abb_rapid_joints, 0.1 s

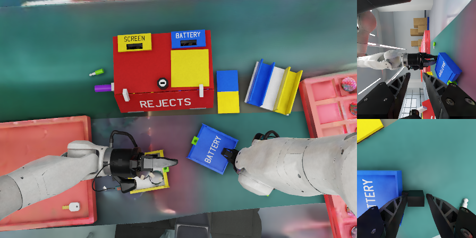R joints 26 -84 -77 -121 -155 -11 -12, 248 -143 24, 0 0 -100, -42 -91 0, 41. L joints 23 -34 40 -91 58 -17 63, 256 54 130, -1 -100 0, 2 0 -100, 30. Camera 301 -1 868, 9 5 -99, 0 -100 -5
T_ROB_R: MoveAbsJ [26.3,-84.1,-76.5,-121.0,-155.3,-11.0,-11.6], vmax, fine, tool0;
T_ROB_R: g_MoveTo 40.8;
T_ROB_L: MoveAbsJ [22.9,-33.6,40.2,-91.3,58.5,-17.2,63.3], vmax, fine, tool0;
T_ROB_L: g_MoveTo 29.6;

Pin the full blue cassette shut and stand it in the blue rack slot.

T_ROB_R: MoveAbsJ [27.4,-83.9,-76.5,-121.8,-155.2,-10.6,-11.7], vmax, fine, tool0;
T_ROB_R: g_MoveTo 46.8;
T_ROB_L: g_MoveTo 30.9;
